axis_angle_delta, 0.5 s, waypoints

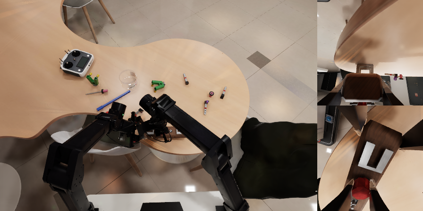R 346 -1 82, -2 1 -100, 96 28 -1, 22. L 349 68 49, -1 -71 -70, 100 -1 0, 52. Camera 48 6 877, 48 -1 -88, -3 -100 -1

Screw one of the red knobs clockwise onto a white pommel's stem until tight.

right position: 0.1 0.0 -0.1; rotation: -0.02 0.01 -1.00 69.9; gripper: 1.2
left position: 0.0 0.0 0.1; rotation: -0.01 -0.49 -0.87 0.7; gripper: 4.1
